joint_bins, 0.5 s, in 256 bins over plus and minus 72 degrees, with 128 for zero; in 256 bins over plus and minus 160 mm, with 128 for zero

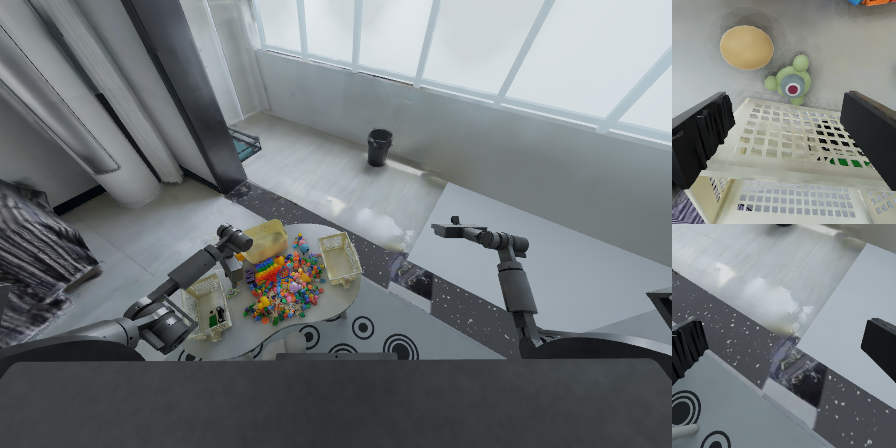R joints 108 -69 -71 -76 14 53 -9, 714 -493 223, 74 3 -67, 1 -100 -3, 96. L joints 57 77 -63 -54 -12 100 19, 519 466 93, -18 22 -96, -77 -64 0, 65. Torso joints 11. Base. Camera 62 -2 1029, 64 0 -77, 0 -100 0

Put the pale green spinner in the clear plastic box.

128 128 128 128 128 128 128 255 129 128 129 135 128 121 129 172 128 128 128 128
